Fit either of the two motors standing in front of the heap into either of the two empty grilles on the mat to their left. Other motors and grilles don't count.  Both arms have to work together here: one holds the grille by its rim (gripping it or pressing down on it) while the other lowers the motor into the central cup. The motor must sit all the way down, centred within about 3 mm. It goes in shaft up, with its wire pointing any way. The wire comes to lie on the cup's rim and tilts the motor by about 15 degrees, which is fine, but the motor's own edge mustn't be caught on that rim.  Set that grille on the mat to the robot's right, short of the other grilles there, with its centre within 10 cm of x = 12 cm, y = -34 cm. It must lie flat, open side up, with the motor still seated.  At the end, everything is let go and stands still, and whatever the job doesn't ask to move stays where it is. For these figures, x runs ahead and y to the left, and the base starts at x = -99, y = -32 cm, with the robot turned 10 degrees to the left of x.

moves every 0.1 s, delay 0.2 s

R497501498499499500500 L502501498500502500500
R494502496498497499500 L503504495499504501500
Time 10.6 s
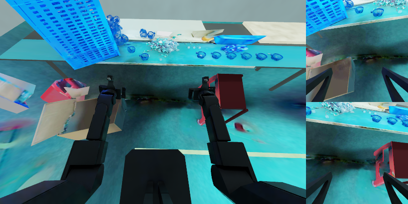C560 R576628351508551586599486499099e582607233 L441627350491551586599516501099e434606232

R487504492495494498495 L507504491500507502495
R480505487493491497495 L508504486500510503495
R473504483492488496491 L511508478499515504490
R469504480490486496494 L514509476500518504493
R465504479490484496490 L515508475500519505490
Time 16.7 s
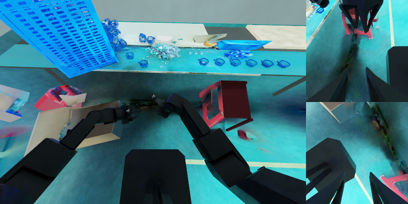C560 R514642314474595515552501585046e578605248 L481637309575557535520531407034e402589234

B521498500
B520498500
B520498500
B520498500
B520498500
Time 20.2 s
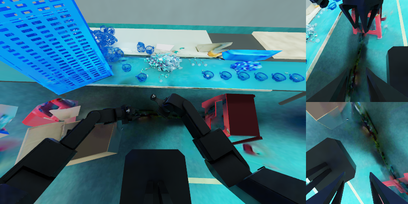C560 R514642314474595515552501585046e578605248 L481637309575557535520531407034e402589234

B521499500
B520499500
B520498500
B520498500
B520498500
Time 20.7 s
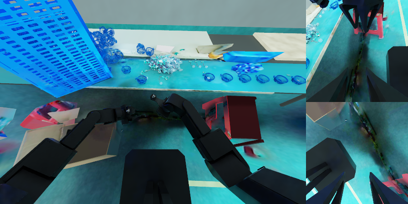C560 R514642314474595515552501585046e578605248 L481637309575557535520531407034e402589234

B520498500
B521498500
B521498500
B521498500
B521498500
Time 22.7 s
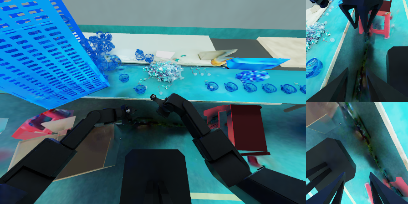C560 R514642314474595515552501585046e578605248 L481637309575557535520531407034e402589234

B521498500
B521498500
B521498500
B520498500
B520498500
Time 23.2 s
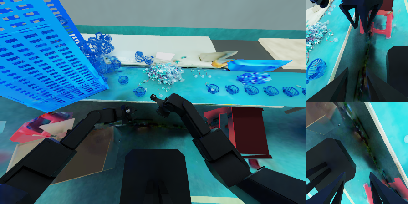C560 R514642314474595515552501585046e578605248 L481637309575557535520531407034e402589234

B520498500
B520498500
B520498500
B520498500
B521498500
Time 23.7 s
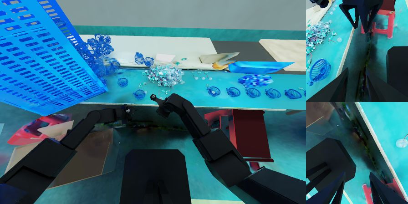C560 R514642314474595515552501585046e578605248 L481637309575557535520531407034e402589234

B521498500
B521498500
B521498500
B520498500
B520498500
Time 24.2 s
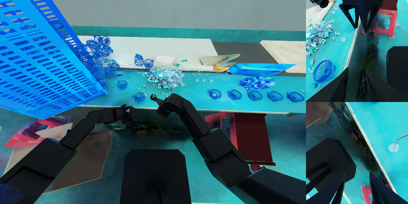C560 R514642314474595515552501585046e578605248 L481637309575557535520531407034e402589234

B520498500
B520498500
B521498500
B521498500
B521499500
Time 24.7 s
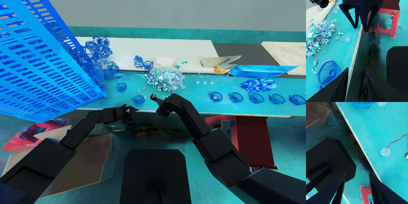C560 R514642314474595515552501585046e578605248 L481637309575557535520531407034e402589234

B520499500
B520499500
B520498500
B520498500
B521498500
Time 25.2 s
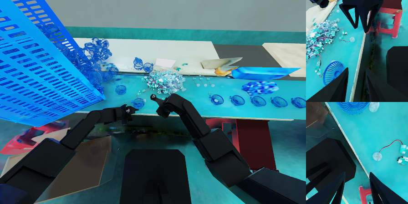C560 R514642314474595515552501585046e578605248 L481637309575557535520531407034e402589234

B521498500
B521498500
B521498500
B520498500
B520498500
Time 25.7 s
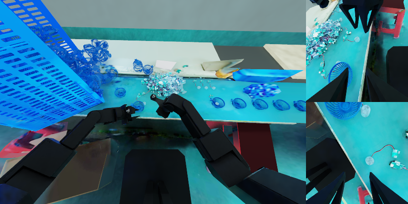C560 R514642314474595515552501585046e578605248 L481637309575557535520531407034e402589234

B520498500
B520498500
B520498500
B521498500
B521498500
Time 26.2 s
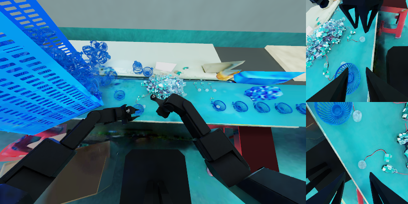C560 R514642314474595515552501585046e578605248 L481637309575557535520531407034e402589234

B516499500
B511499500
B506499500
hold
hold
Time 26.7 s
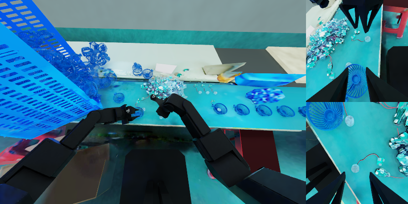C560 R514642314474595515552501585046e578605247 L481637309575557535520531407034e402589233

hold
R500502499500502500500 L500503498
R500504499500504500500 L500507496
R501509496500507500500 L500514491
R500514491500510501500 L500521487
R499517488499511501494 L500527485497500500500
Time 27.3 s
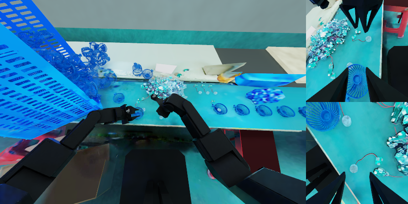C560 R515643315476596517557499582046e577606246 L481637310575555537520534408034e402589234

R500518489499512501494e496505484 L499534483495500500500
R499517494499509501500e498503490 L499532487495500501500
R501519494499504499500 L500527491496499501500
R501520494 L504521493497499499500
R498518493 L505518494
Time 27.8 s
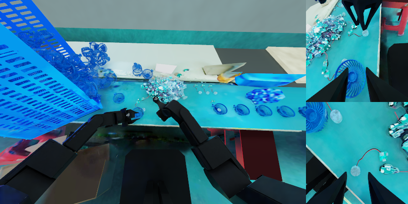C560 R516650313478595522570500571040e576607240 L480645308574557536519534408034e403590233

R498514495 L504515494
R497511496 L504511495
R497508496 L504509495
R497506496 L505508494
R497503497 L505508494
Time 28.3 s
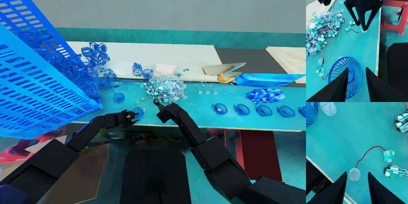C560 R517656312479595521571500571040e576607240 L480648307575556536519533407034e404590234

R497503497 L505507495
R497503497 L505507495
R497503497 L505507494
R497503497 L505507495
R497502497 L505507495
R498502497 L505507494
R499502498 L505507494
R500502498 L505507495
R500502498 L505507495
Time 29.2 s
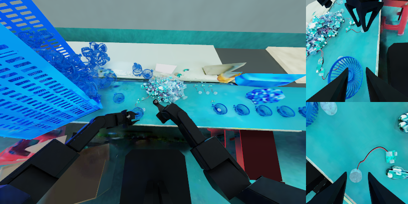C560 R516656312479595521571500571040e575608240 L479649307574556536519533407034e404590234

R500502498 L505507494
R500502498 L505507495
R500502498 L505507495
L505507495
L505507495
L505507494
L504505496
L501504497
L500504498
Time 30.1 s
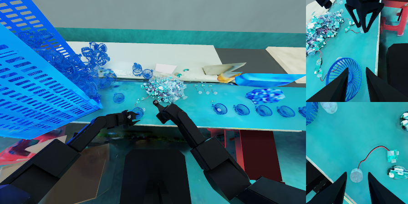C560 R516656311479596520571501571040e575608240 L481649307575556535520532407034e404591234

L501504497
L501503497
L501503497
L501503497
L501504496499501500500
L501505494498501501500
L500505494
L501504495498501500500
R500500500500500500495 L501503496498501500495
R500500500500500500495 L500503497499500500495
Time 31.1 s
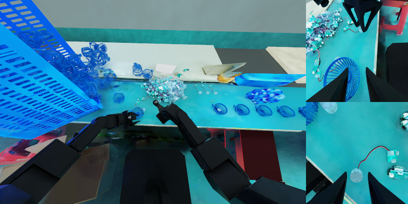C560 R516656311479596520571501571040e575608240 L481650306575557534519531407034e404591234

R500500500500500500490 L500502498499500500490
R500500500500500500490 L499502498499500500490
R500500500500500500490 L500502499500500500490
R499500500500500500490 L499502498499500500490
R500500500500500500490 L500502498499500500491
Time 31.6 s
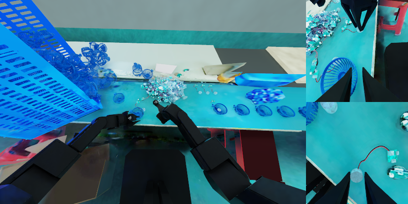C560 R516656311479596520571501571024e575608240 L481651305575558533518530406017e404591234

R500500500500500500490 L499502499500500500494
R500500500501500501495 L499502499500500500495
R499500500501500501495 L499502498499500500495
R500500500500500500495 L499502498499499500495
R500500500500500500505 L499502499
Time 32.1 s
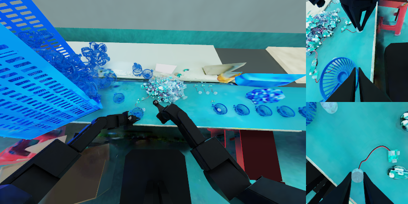C560 R516656311479595521571501571022e575608239 L481650305575557533517530406005e404591234

L499502499499500500505
R500496500501500502500
R500492500503500503500 L499502499
R501482501507500506500 L499502499
R501471502510500509500 L499502499
R502462504512499511500 L499502499
R501459506513499512500 L499502499
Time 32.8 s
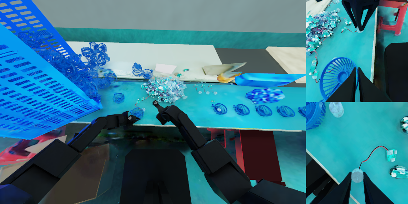C560 R514654310473593525570501572022e576608237 L481650305575557533517530406004e404591234

R494466506511495510500 L499502499
R488474506508491507500 L499502499
R481484508505486504500 L499502500
R476488511504483502500 L499502500
R474492514503482501500 L499502500
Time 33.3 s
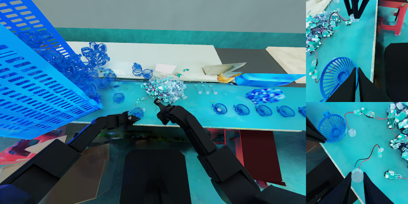C560 R508641309453583532559502580022e581607236 L481650305575557533518530406004e404591234

R474499510501482501500 L499502499
R473501509500482500500 L499502500
R471499509500482500500
R468497510501482501500 L499502500
R470498510501482501500 L499502499
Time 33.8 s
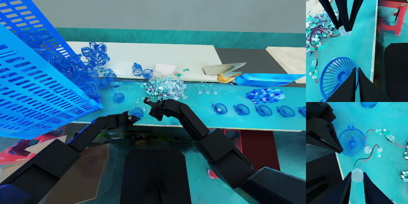C560 R494640312444581516529501596022e578603252 L481650305575557533518530406004e404591234

R472500509500483501500 L499502499
R472501509500484500500
R475505508500488500500
R478510507500491500500
R487517505500495499500
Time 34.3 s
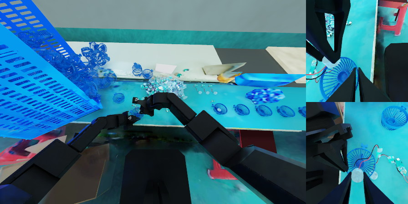C560 R480640313439579500501501600022e571598268 L481650305575557533518530406004e404591234

R492520505
R496517504
R496513504
R498508507
R498505507
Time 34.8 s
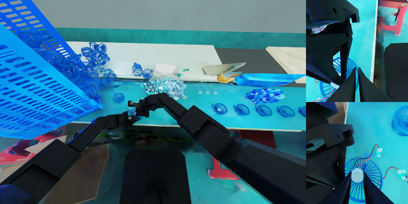C560 R474649312439579496495501600022e565595274 L481650305575557533518530406004e404591234

R499501507
R499498506e501494509
R499496507e502494509
R502497506
R504498508
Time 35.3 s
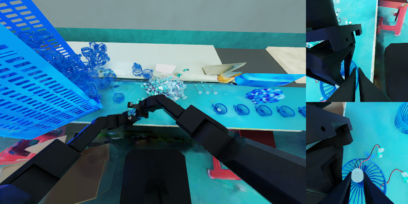C560 R473652312440580495494501600022e564595275 L481650305575557533518530406004e404591234

R504498507
R504498507
R504497508
R504497508
R504497508
R504497508
R504497508
R504498506
R502500503
hold
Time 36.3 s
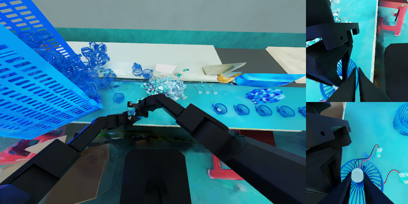C560 R474651314440580496494500600022e564594276 L481650305575557533518530406004e404591234

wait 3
R501500500
R502500500500499499500
R504501500
R506501500500499498500
R508504500500500496500
R507503500500500496500
R505502499500499497500
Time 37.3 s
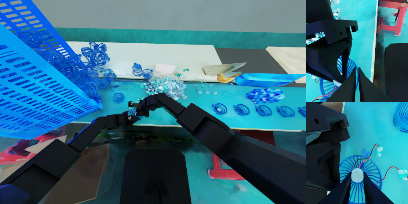C560 R476652314443582496494501600022e564593277 L481650305575557533518530406004e404591234

R505503500501500497500
R506505500501500496500
R507506498500499495500
R507507498500500496500
R507508499
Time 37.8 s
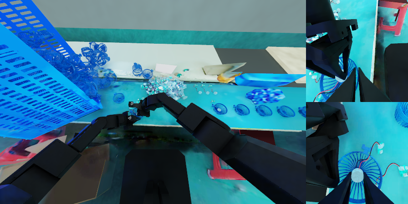C560 R477652315446584496494500600022e564593277 L481650305575557533518530406004e404591234

R507508498e504498503
R506507498e504498503
R508506499
R508506499
R508506499
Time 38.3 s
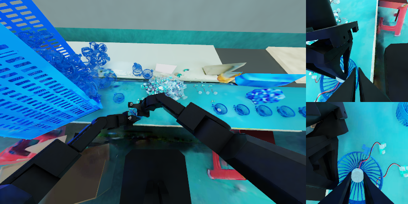C560 R477653315447585497494500600022e564592278 L481650305575557533518530406004e404591234

R508506499
R507506499
R507506499
R507505500
R507505500
R507505499
R507505499
R507505500
R507505500
R506505500
R506505500
R506505500
R506505499
R506505499499500499514
R506504500499500499510
R504504501500500499506
R503504501
R503503501
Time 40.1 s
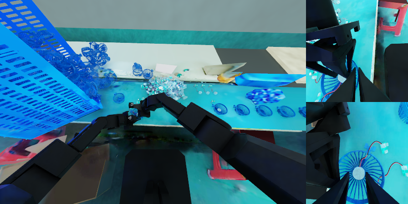C560 R477654314447585496493500600031e565592278 L482650305575557533518530406004e405591234

R503503501
R502501501
R502499501
R502491501
R501484501
R503473501
R503464502
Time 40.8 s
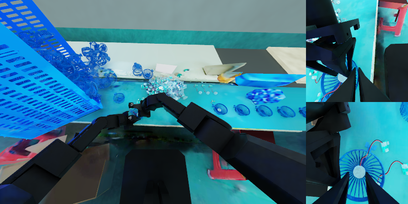C560 R479653314450587496493501600031e566592278 L482650305576557533518530406004e405591234

R508458501502500505500
R512456499502499506500
R526460500502499505500 L499499500
R534464502502500504500 L499498501
R542470503503500504500 L499490500
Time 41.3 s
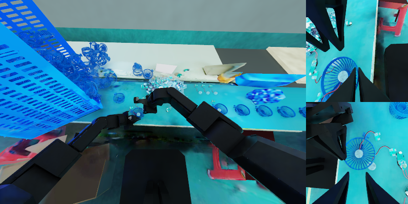C560 R492638315452588494493503600031e578591276 L482650305576557533518530406004e405591234

R544476502503499504500 L499483500
R549483502502500503500 L502470499
R552487503501500503500 L503458500503501498500
R553490503501500503500 L517454501505502497500
R554492505502500503500 L529458501505503497500
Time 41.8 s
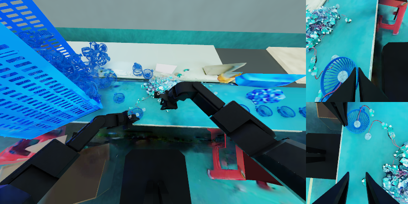C560 R521631317451587495494502600031e600585271 L480646305573561531519526405004e405591233

R553491505502500503500 L548468499505503495500
R555493505 L563474502505502494500
R557496506 L575477501504503493500
R558497508 L575478502505503494500
R557496508 L570478507505502495500
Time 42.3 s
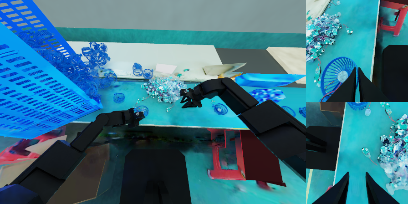C560 R551628319450586496492500600031e618575265 L497641304572563531518525405004e412596234

R556495509e520478496 L568480505504502494500
R556495510e520475499 L567483505504502495500
R561493510 L566486504503502496500
R549493510 L567484505503502496500
R542493508 L567483505502501495500
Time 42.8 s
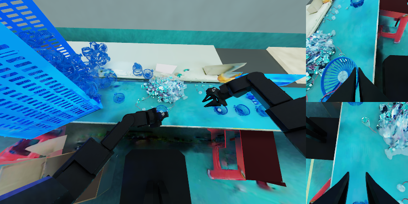C560 R585628322450586497494500600031e629563262 L526640305572561532518528406004e434604240

R531497506e511464513 L565485505502501495500
R520499503e506473512 L563488504502501496500
R504501502 L554495504502501497500
R494502502 L547500504502501496500
R490501503 L533509504502501497500
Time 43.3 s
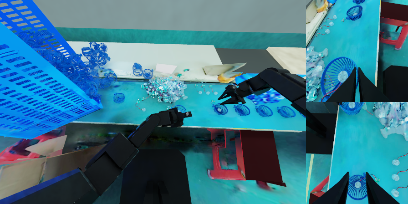C560 R601626324449586497495500600031e635549264 L551640306573561532518528406004e453607246

R490500504 L523515504502501498500e513494518
R490500504e498495508 L514512504e506495517
R490500504e498494508 L510509504502502498500
R493498503 L508502505502501497500
R492499504 L506503503
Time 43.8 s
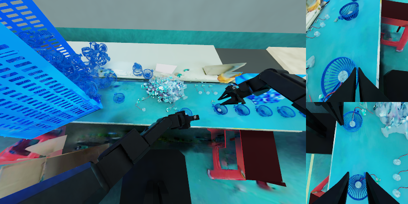C560 R601626324449586497495501600031e635548265 L562650306574559532518528406004e462606252

R491499504 L503504501
R490499504 L501505499
R490499505 L501504499e498498507
R490499505e498497507 L500505499e498498507
R490498504e498497507 L500503499
